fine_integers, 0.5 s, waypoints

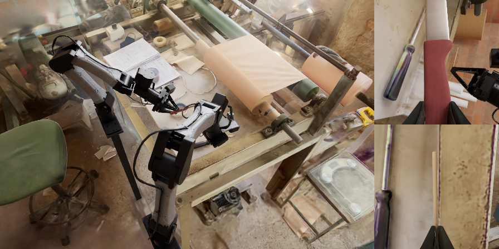R 345 -121 112, 28 1 -96, 1 -100 -1, 2. L 266 95 145, 59 -71 -39, 27 -29 92, 21. Camera -39 -581 937, 30 56 -77, 88 -48 -1
34460,-12136,11201,-31017,-104,-4394,209,26557,9546,14510,18728,7039,4321,2090

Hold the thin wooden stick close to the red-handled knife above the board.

34473,-12650,10226,-31065,227,-4365,0,26557,9546,14510,18728,7039,4321,0
